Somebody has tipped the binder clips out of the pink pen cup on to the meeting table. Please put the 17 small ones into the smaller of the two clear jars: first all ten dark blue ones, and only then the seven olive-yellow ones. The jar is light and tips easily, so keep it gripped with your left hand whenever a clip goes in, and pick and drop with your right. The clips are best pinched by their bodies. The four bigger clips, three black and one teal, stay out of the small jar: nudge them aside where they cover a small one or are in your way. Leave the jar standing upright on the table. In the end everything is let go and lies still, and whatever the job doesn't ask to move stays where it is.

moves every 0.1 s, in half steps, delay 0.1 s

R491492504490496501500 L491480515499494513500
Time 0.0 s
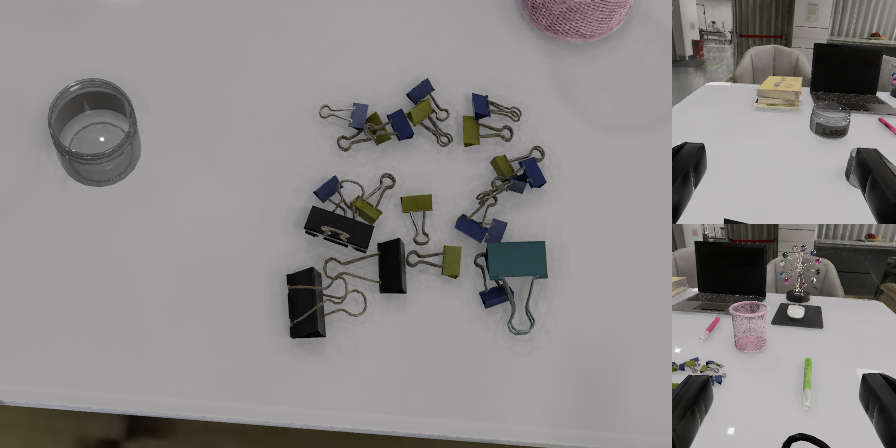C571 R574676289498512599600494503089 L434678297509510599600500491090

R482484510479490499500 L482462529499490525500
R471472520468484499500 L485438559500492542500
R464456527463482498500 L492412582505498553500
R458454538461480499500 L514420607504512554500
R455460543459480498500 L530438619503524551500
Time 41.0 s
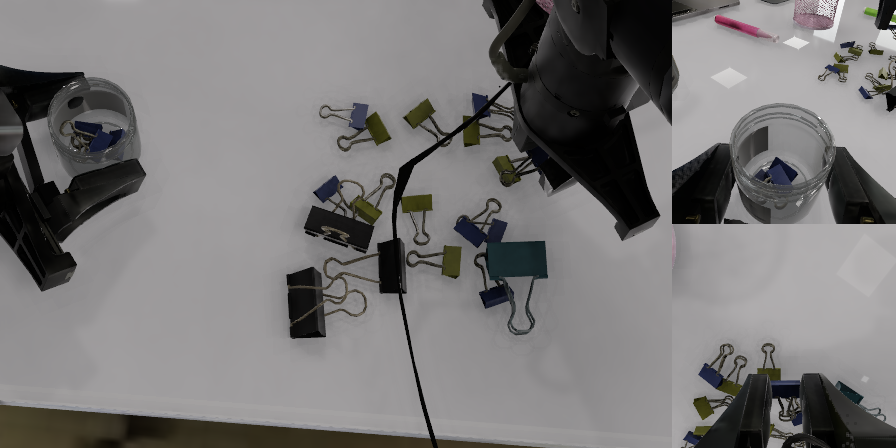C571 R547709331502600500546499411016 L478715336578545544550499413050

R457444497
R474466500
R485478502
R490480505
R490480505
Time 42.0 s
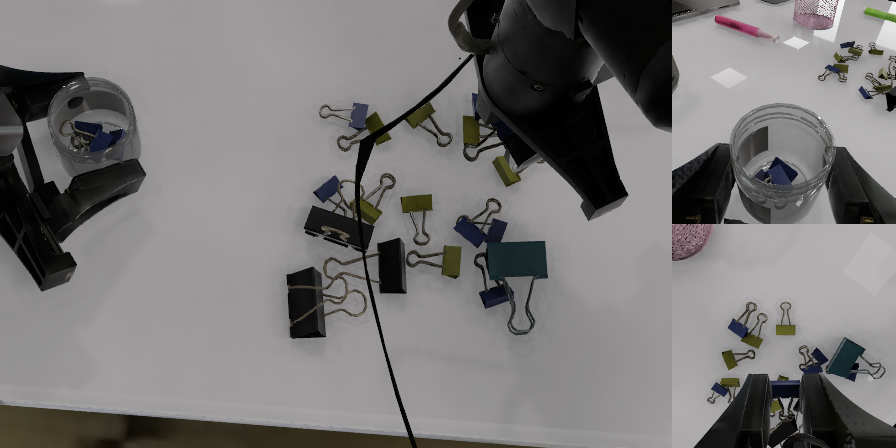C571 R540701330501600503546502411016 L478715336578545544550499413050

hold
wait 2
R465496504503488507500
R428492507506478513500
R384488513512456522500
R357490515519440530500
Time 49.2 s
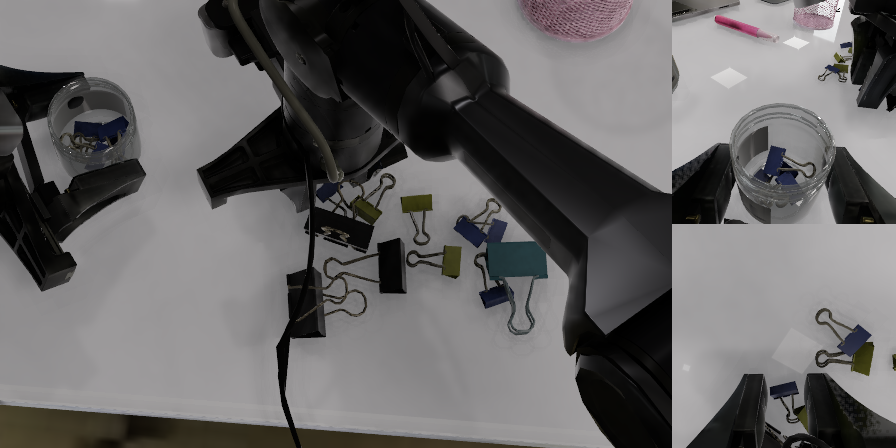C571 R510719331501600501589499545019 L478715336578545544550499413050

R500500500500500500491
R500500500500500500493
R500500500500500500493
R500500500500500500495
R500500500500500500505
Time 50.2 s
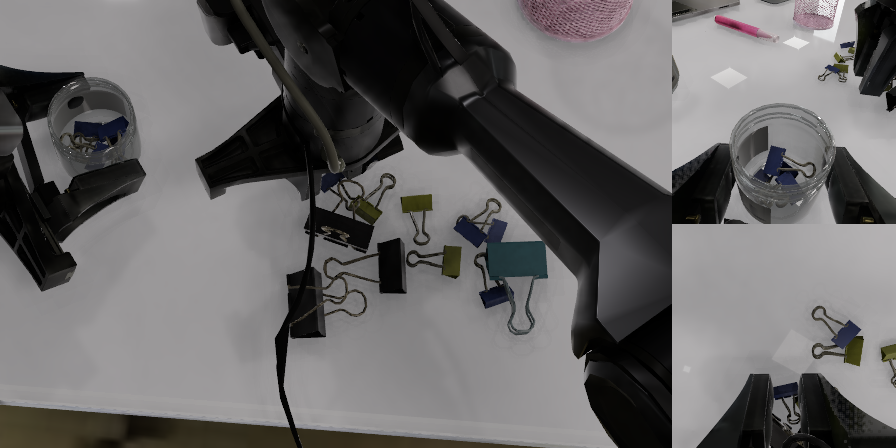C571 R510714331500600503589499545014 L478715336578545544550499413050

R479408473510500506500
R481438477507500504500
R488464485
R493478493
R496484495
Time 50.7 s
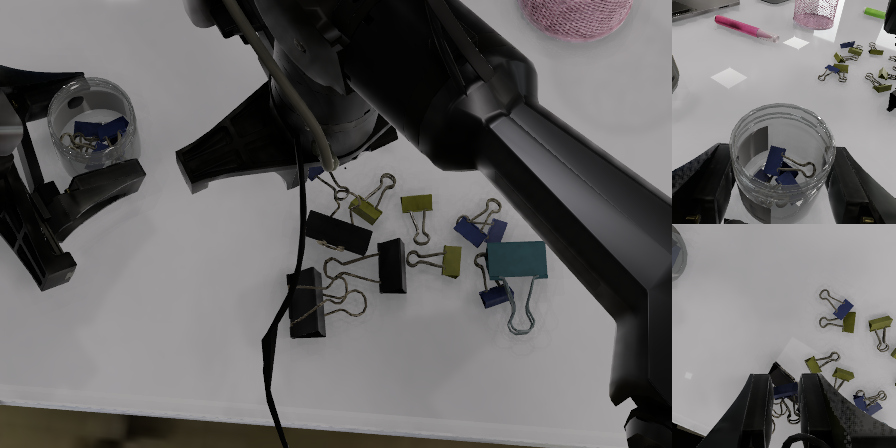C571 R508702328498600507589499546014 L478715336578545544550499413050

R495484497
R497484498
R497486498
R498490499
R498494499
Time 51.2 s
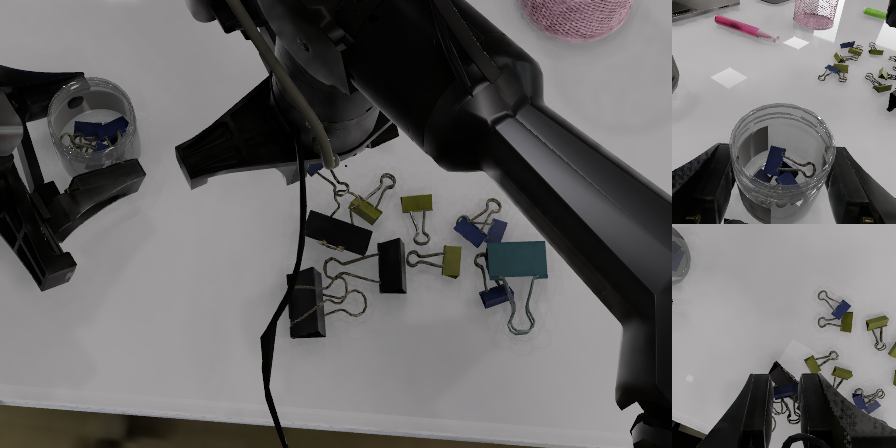C571 R508701328497600508589499545014 L478715336578545544550499413050

hold
hold
hold
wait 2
R462494512507482511500
R424486521515462526500
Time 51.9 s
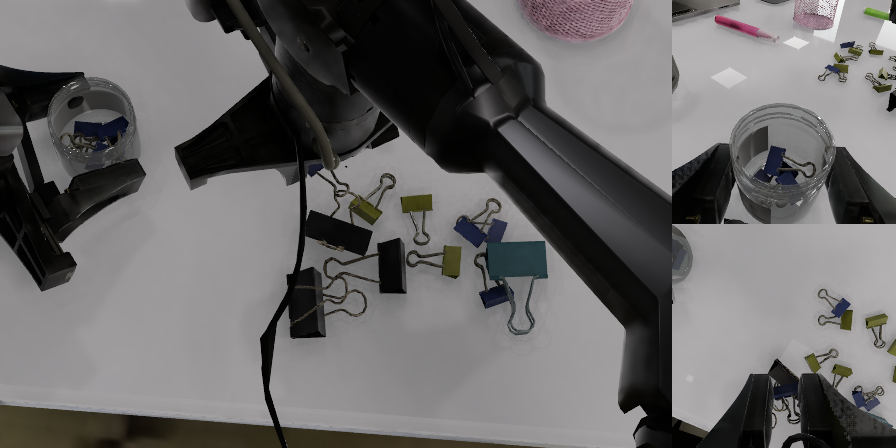C571 R507700328497600508589499546014 L478715336578545544550499413050

R389482530527436540500
R370486532537422551500
R364496534536432544500
R363506535532448536500
R380516531519472523500
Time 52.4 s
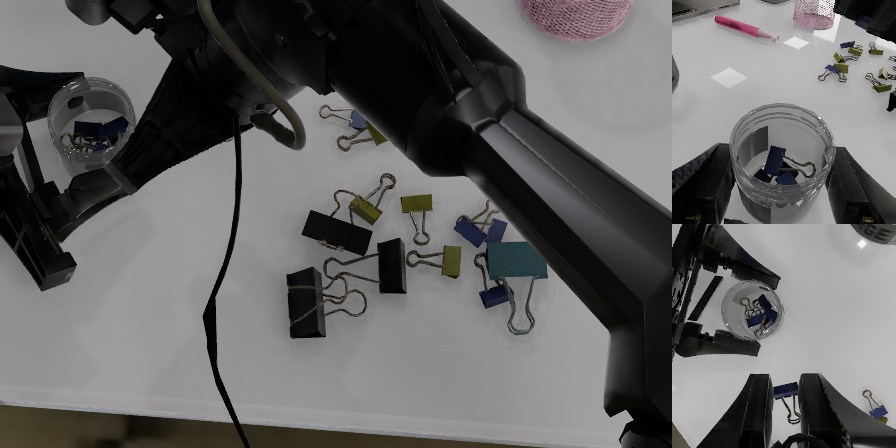C571 R489695332470594518564506576014 L478715336578545544550499413050

R395518529512486519500
R431508521506496513500
R459498512504498512500
R478490510503502511500
R483486508503502511500
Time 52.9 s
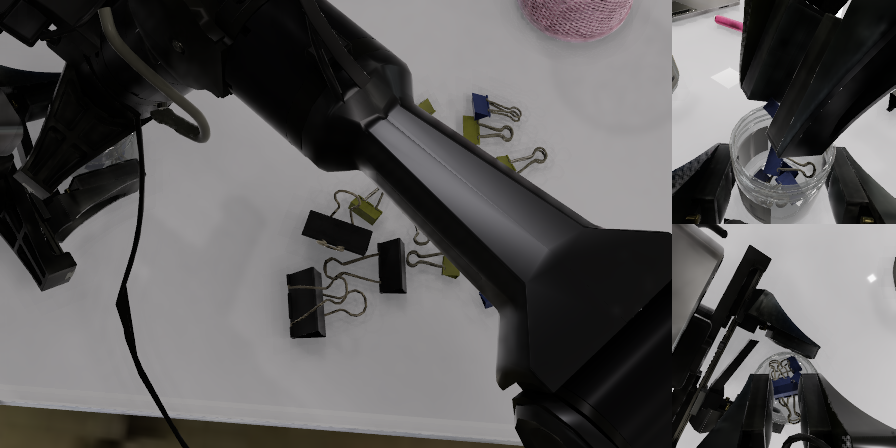C571 R472700335461590519552504585014 L478715336578545544550499413050

R483486508503502511514
R484488507503502511514
R486490508502502508509
R490492505503502507500
R495496504
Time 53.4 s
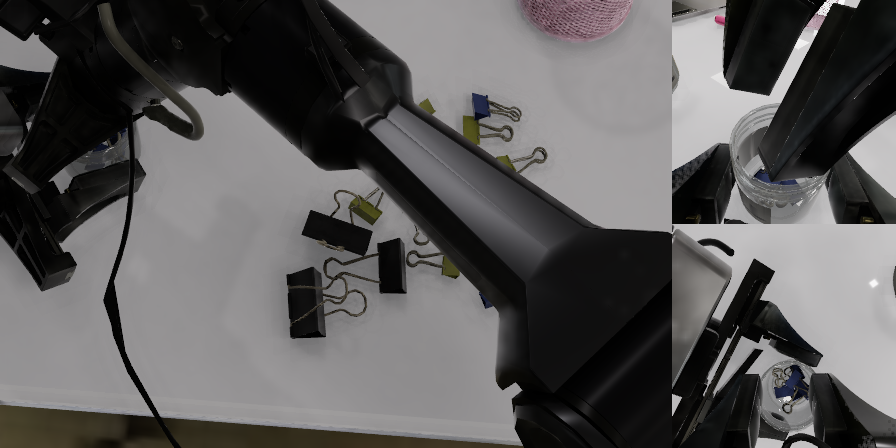C571 R471699336458589520553506585027 L478715336578545544550499413050

hold
hold
hold
hold
hold
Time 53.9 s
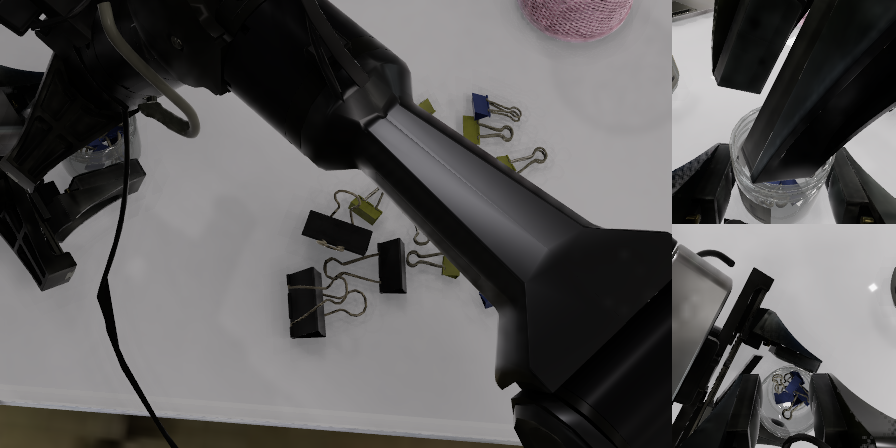C571 R470699336457588521553506585027 L478715336578545544550499413050

hold
hold
R535492505501494494500
R569486510502490489500
R612492517506474475500
R642502522508464465500
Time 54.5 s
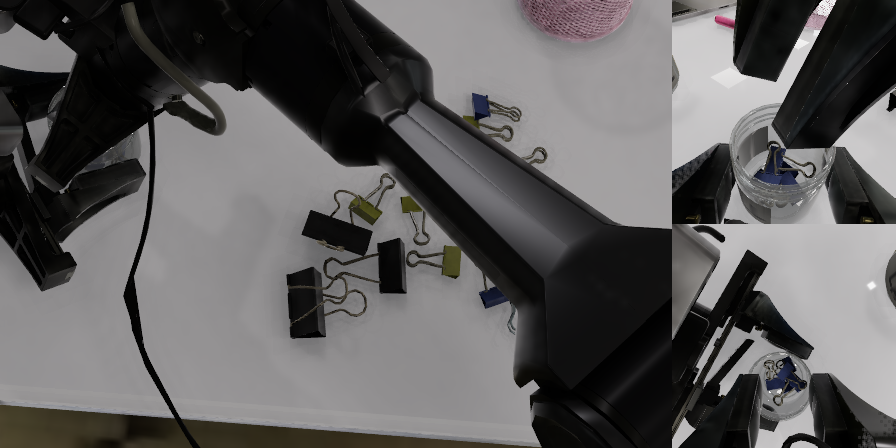C571 R475698337459589520549503587027 L478715336578545544550499413050

R650522520507444448495
R652538516503428434495
R643550513499428433490
R634560512493434439490
R597570506487458457490
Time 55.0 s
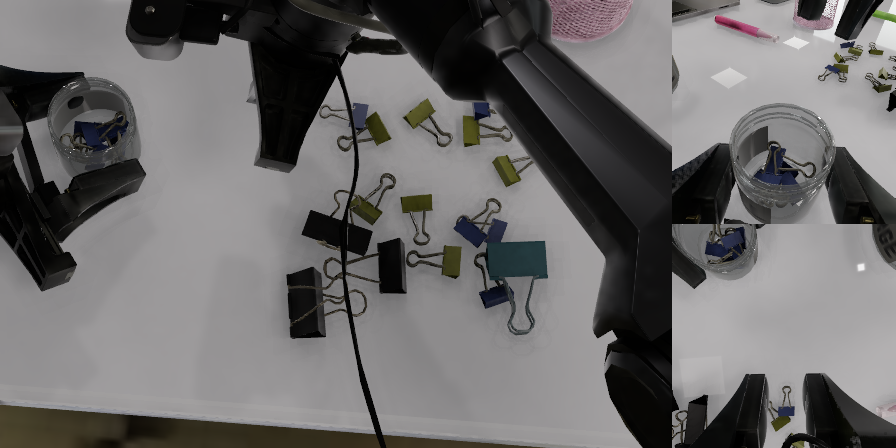C571 R501702340482597513509488599017 L478715336578545544550499413050

R566572501481480470492
R538554495484494481494
R527532491488498485495
R525518490491498488500
R524512491493500489500
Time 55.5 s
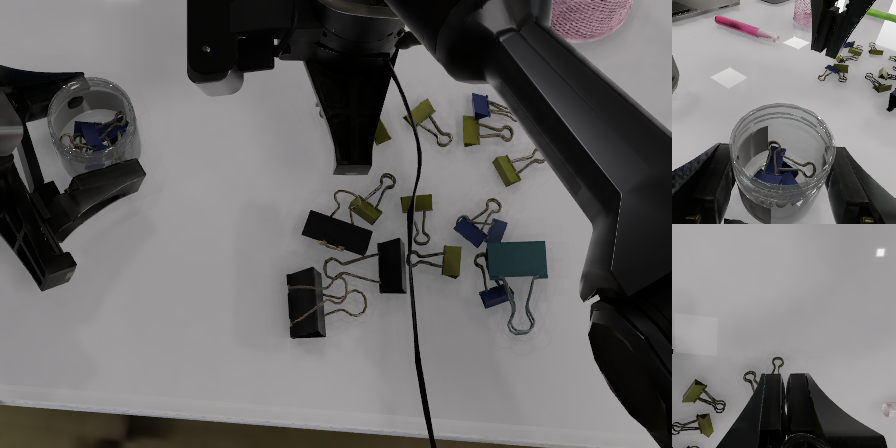C571 R509711341492599507495492600000 L478715336578545544550499413050

R522512490493500489500
R523512489492500490500
R520510491494500491500
R514510492494500494500
R509508496496500495500
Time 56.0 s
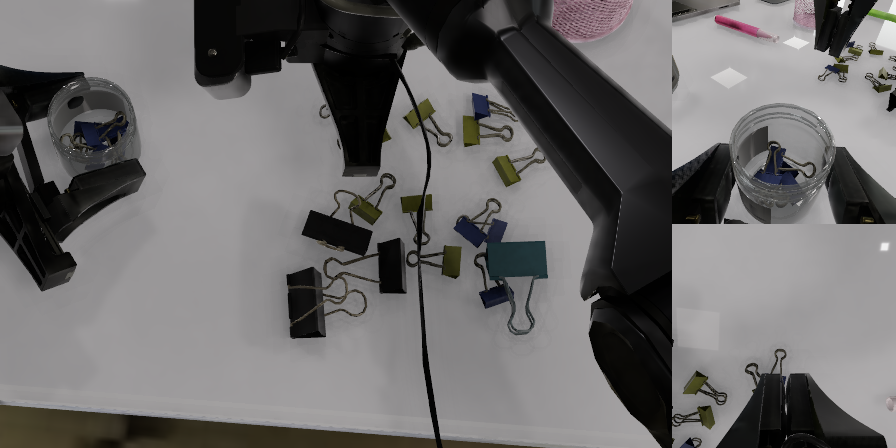C571 R510712341495600506495494600000 L478715336578545544550499413050

R504506498
hold
hold
hold
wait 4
R504518498497522501500
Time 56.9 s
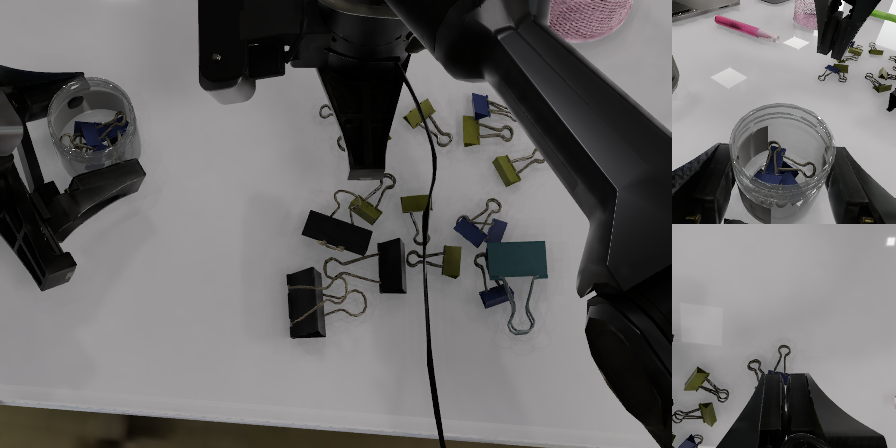C571 R511713340496600505494495600000 L478715336578545544550499413050

R508538495494546499500
R507546497492542497500
R505548496490526496500
R503530499495508497500
R502510501
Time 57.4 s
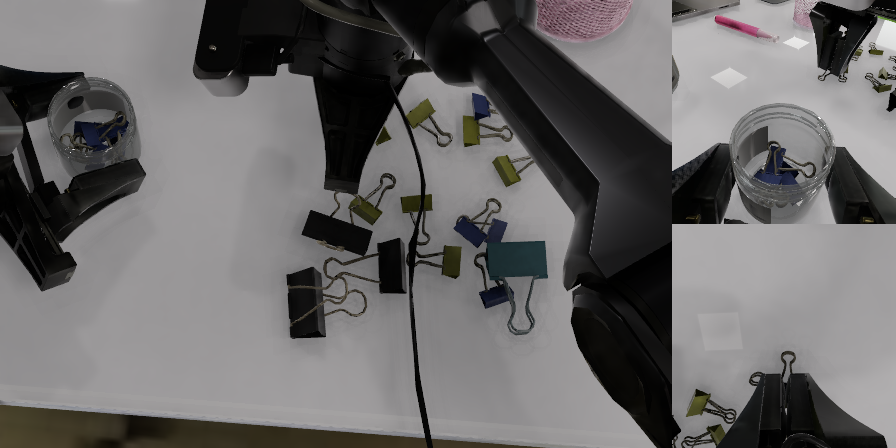C571 R512718340499600501513499599000 L478715336578545544550499413050

R496510514500502504500
R489508529500502512500
R486508538499502516500
R483506539500500519500
R486508522499500513500
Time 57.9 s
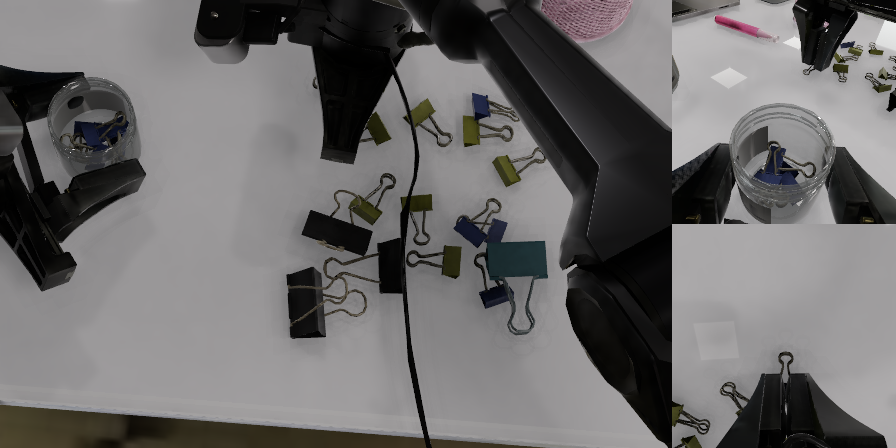C571 R511718345495600503514498599000 L478715336578545544550499413050

R489504507497500508500
R490488496500500507500
R494470491502502508500
R501466487501506510527
R508462484498512511527
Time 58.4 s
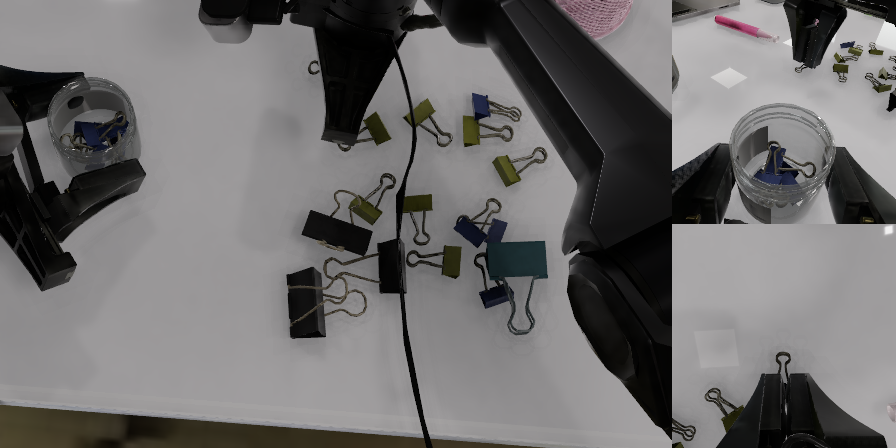C571 R511717347491600503514498599005 L478715336578545544550499413050

R505468491499510509516
R498478496499508509500
R493486496500504507500
R491488495500504507500
R493488496501502506500
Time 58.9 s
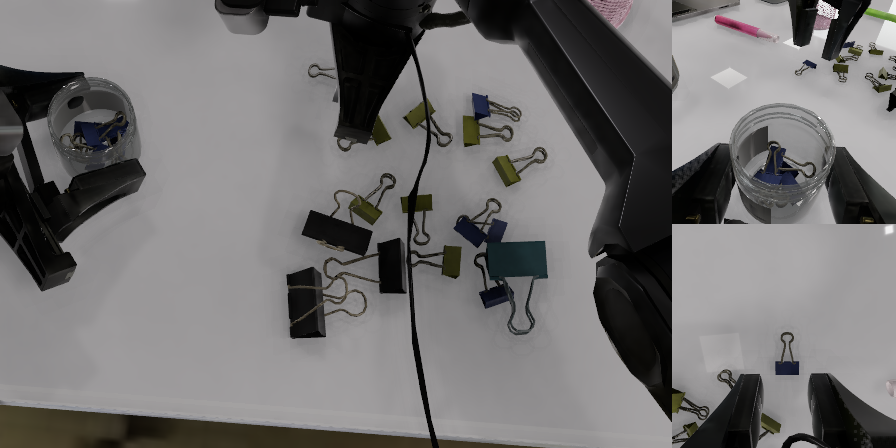C571 R513714346489599502518500598026 L478715336578545544550499413050

R492488497501502506500
R493490500
R494494501
R497498501
hold
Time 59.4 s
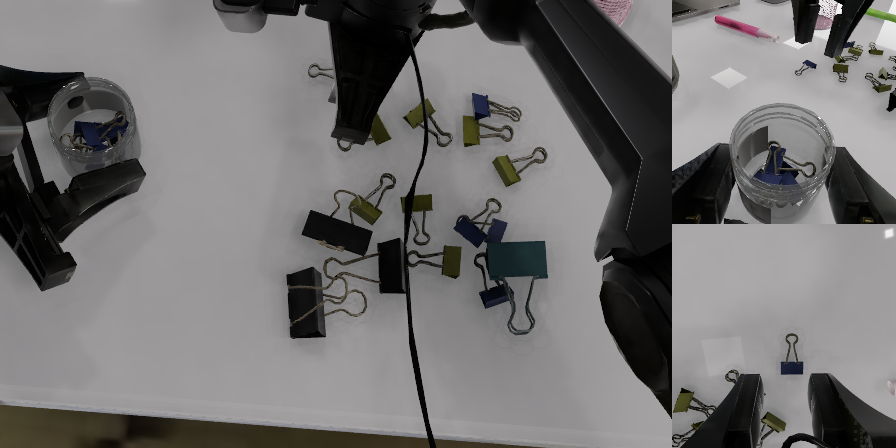C571 R512712346487599503518500598026 L478715336578545544550499413050

hold
hold
R495506509501500498500
R491510515503500495500
R492522514501500494500
R497538505495498492500
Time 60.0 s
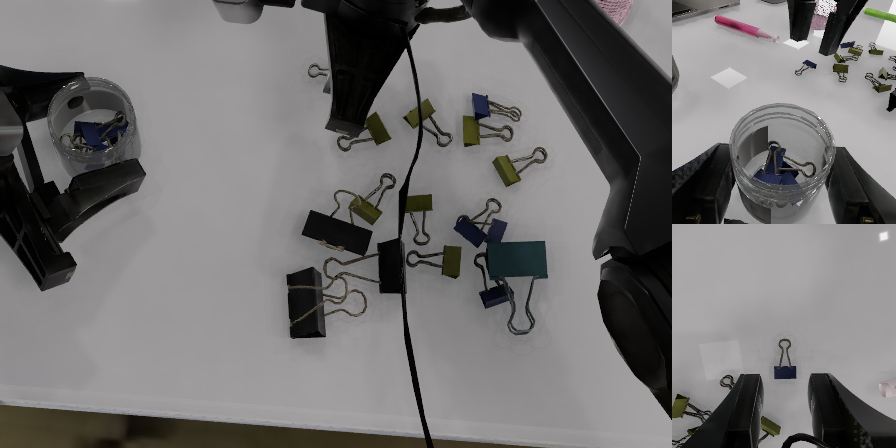C571 R511712348486599505520498598026 L478715336578545544550499413050

R501542498494496491500
R502540497495496492500
R501528498499496494500
R501518498
R501516498
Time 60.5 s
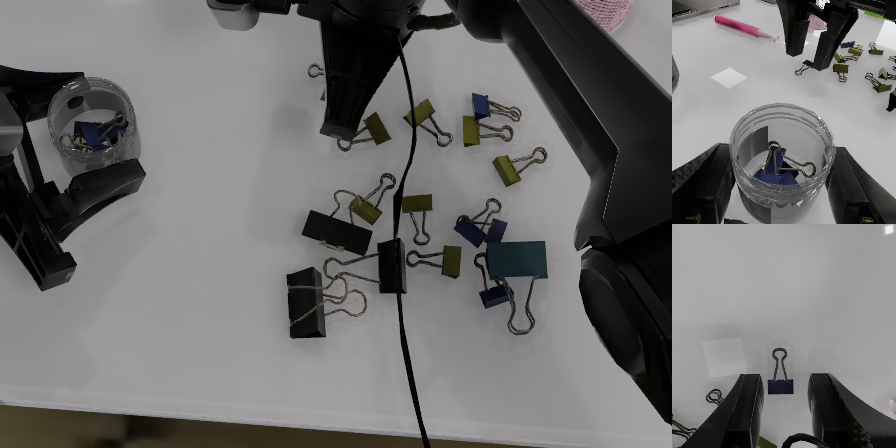C571 R511717348487599503520500598026 L478715336578545544550499413050

R500514496499496494500
R500514496499496494500
R500514496499496494500
R499510497498496496495
R501506498499498497495
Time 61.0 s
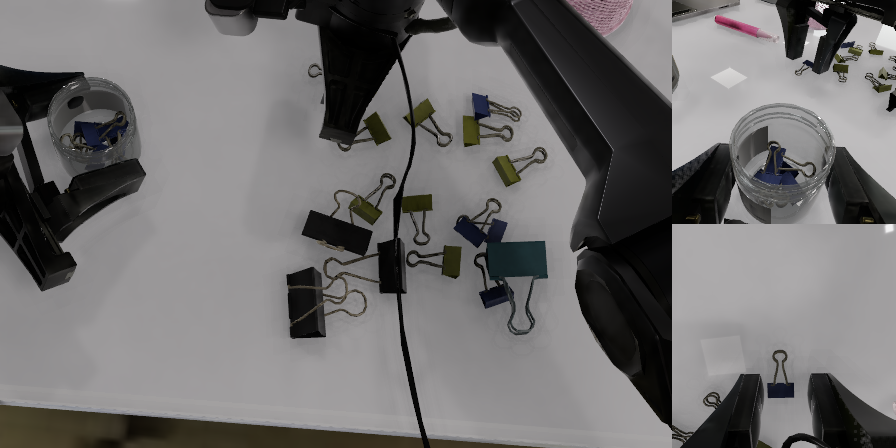C571 R511719348489599502520500598025 L478715336578545544550499413050

R501502498500500500490
R502500501500500500490
R502500501500500500491
R500500500500500500492
R500500500500500500495
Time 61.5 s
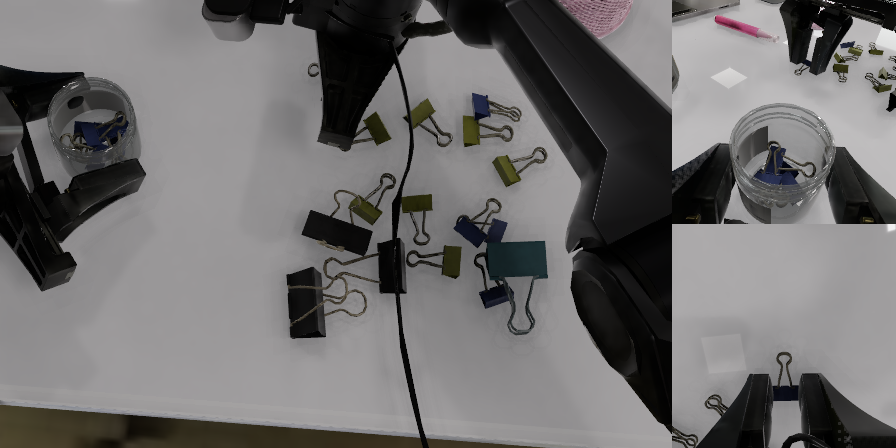C571 R511719348489599502519500598015 L478715336578545544550499413050

R500500500500500500495
R500474500501500506505
R499448502503500514500
R489422498505498522500
R482400496506500532500
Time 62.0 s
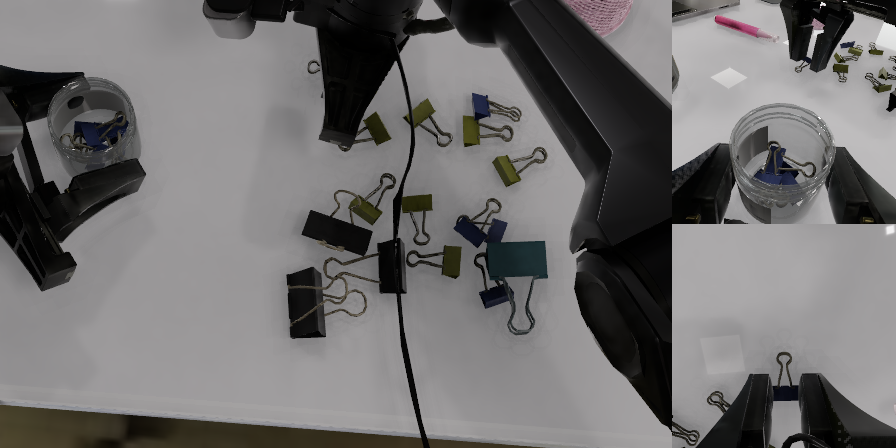C571 R511718348488599502518500598014 L478715336578544544550499413050

R473402490506500532500
R466414486504500528500
R474444489501502517500
R485468491500502512500
R489480495499502509500
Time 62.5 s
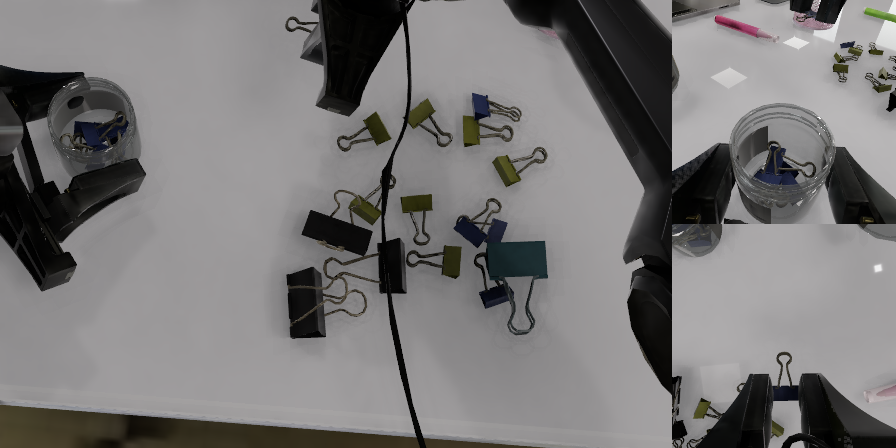C571 R507702347473596506518499598014 L478715336578544544550499413050

R489482495500500507500
R490482496500500507500
R490482496500500507500
R492484497500502507500
R496490500
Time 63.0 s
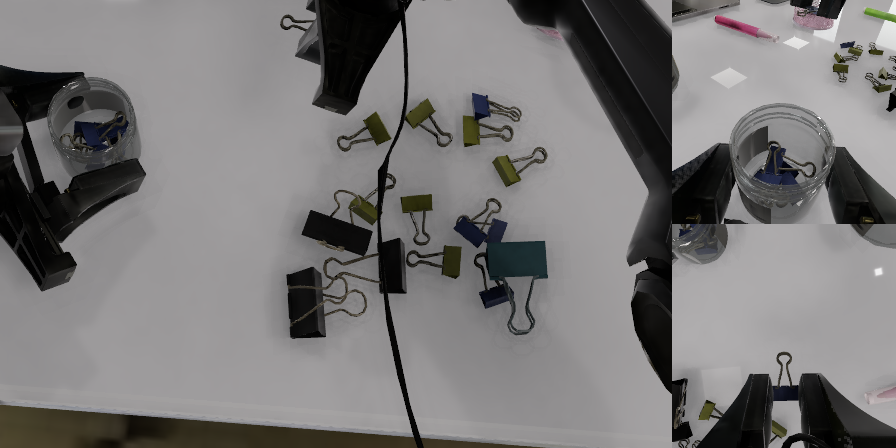C571 R506700346471596506518499598014 L478715336578544544550499413050

hold
hold
hold
hold
R468496487497522508500
R434490473495544516500
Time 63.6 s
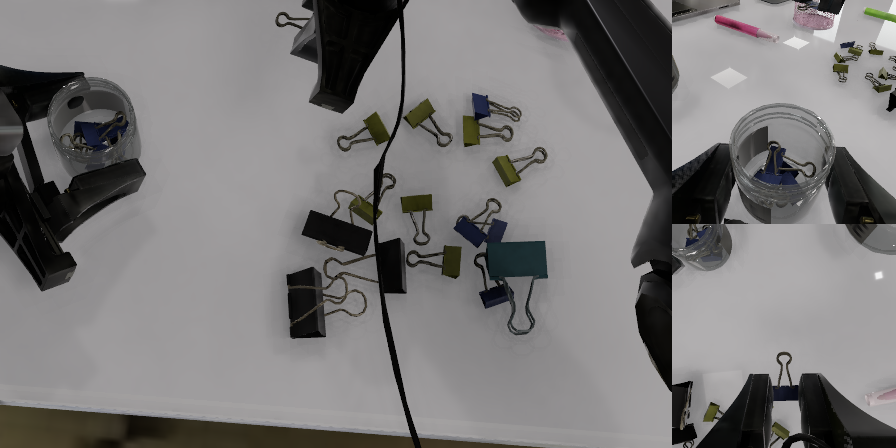C571 R505699346470595506520500598014 L478715336578544544550499413050

R404484462489574529500
R382480455487588537500
R379486456488578535500
R382492460491562530500
R396504466497536520500
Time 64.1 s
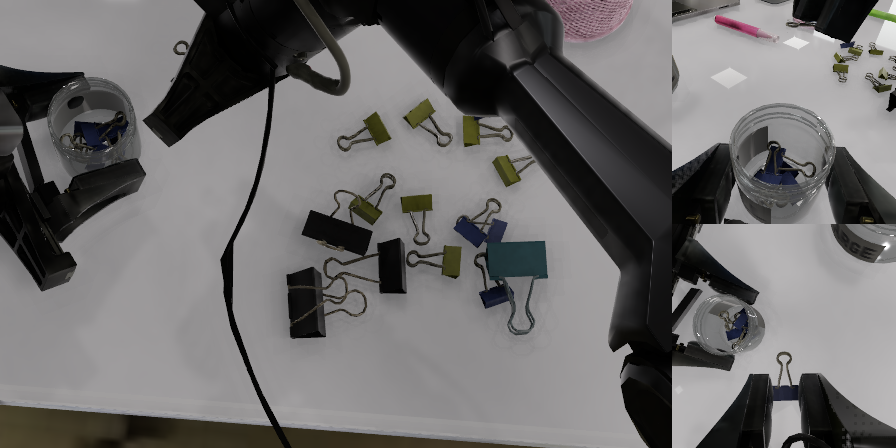C571 R488698339461591515562514577014 L478715336578544544550499413050

R411510473503520511500
R445510490504508505500
R472510504506504501500
R488504516509502501500
R489500517509502501500
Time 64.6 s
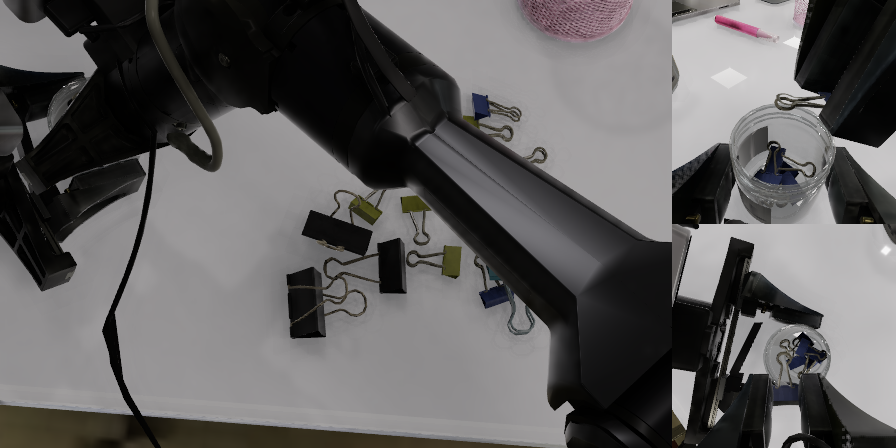C571 R476699332458589517569520569014 L478715336578544544550499413050

R489500517509502501514
R491500515509502501514
R492498514508500503509
R495498509
R495498504
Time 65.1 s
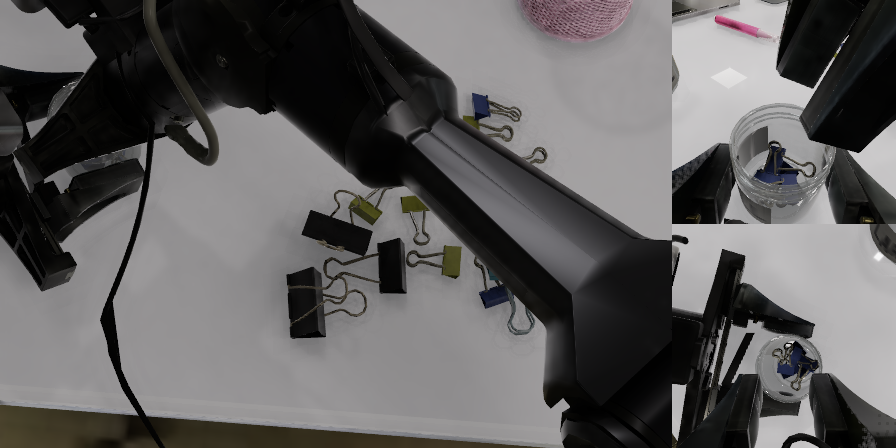C571 R476699334458588520571518569027 L478715336578544544550499413050

hold
hold
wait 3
R537494490495506497500
R575488481490512494500
R622490467482522487500
